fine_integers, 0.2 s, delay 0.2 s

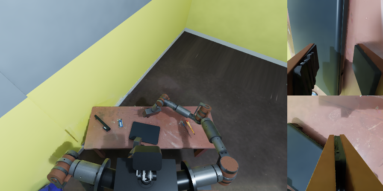R 521 -19 108, 8 30 -95, 40 -88 -24, 0. L 287 44 61, 63 -22 -74, -74 11 -66, 34. Camera -129 12 1384, 57 1 -82, 3 -100 1
52138,-1909,10753,-27968,-5718,-2058,0,28719,4403,6068,-16768,20288,-8605,3414

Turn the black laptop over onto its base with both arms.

51882,-2011,8964,-28083,-2444,-1635,0,28246,3188,6112,-18248,22709,-7583,1481
